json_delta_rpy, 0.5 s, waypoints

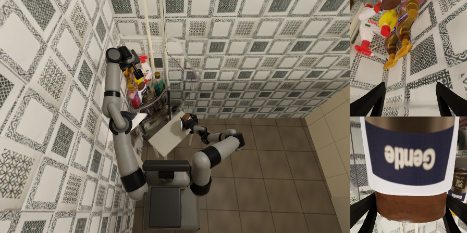R 476 -108 38, 85 46 -27, -47 88 1, 72. L 552 228 490, 40 30 -86, -63 78 -2, 59. Camera -158 -35 1229, 47 0 -88, 0 -100 0

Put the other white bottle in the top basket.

{"right": {"position": {"x": -0.5, "y": -2.2, "z": 27.0}, "rotation": {"roll": -0.1, "pitch": 0.1, "yaw": -0.2}, "grip": 0.34}, "left": {"position": {"x": 0.1, "y": -0.1, "z": -0.2}, "rotation": {"roll": 0.0, "pitch": 0.0, "yaw": -0.1}, "grip": 0.67}}
